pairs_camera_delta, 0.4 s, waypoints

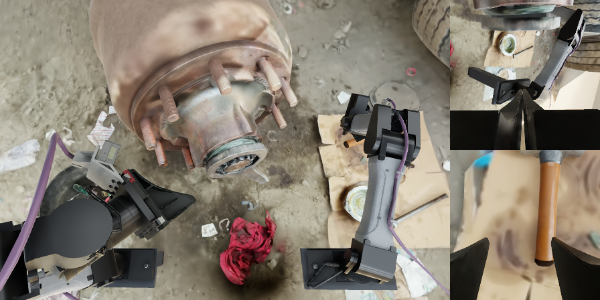R 558 -96 1001, 74 -7 67, 35 89 -29, 70. L -67 84 417, 58 -39 71, 53 -49 -70, 0. Camera 1060, -7 -34 -94

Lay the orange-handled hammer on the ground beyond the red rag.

R: position x=+20 y=+22 z=-3 rotation rx=-2.8 ry=+4.4 rz=+2.2 grip=+1 | L: position x=+0 y=+0 z=-1 rotation rx=+0.1 ry=+0.2 rz=+0.0
